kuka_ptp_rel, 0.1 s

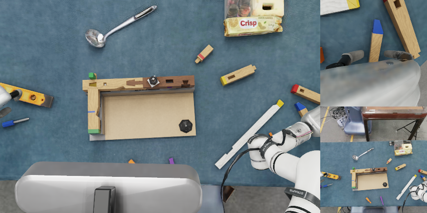R joints 45 -90 7 -73 20 81 -43, 353 -529 42, 8 -10 -99, 56 -82 12, 43, tips 3 94 124, -9 131 148, -17 78 93, -35 75 87, -51 83 81. L joints -21 -50 -19 -71 136 59 -33, 373 366 213, 0 -28 -96, 74 -64 19, 24, tips -2 90 118, 19 114 149, 18 81 75, 34 84 73, 51 87 68. Camera 226 -42 1136, 15 0 -99, 0 -100 0

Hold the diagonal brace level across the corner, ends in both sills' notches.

R: PTP_REL {A1 -0.11, A2 -1.00, A3 -0.16, A4 1.65, A5 -0.17, A6 -0.67, A7 0.00}
R: GRIP(41.9)
L: GRIP(30.4)
